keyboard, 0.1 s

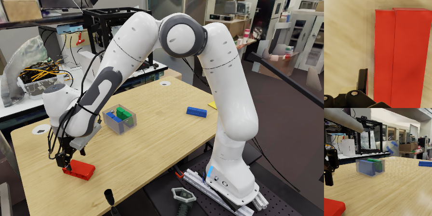R -360 622 536, -3 100 -3, -30 -4 -95, 83. Camera 693, 0 55 84, 100 0 0

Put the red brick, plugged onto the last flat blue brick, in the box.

> x1
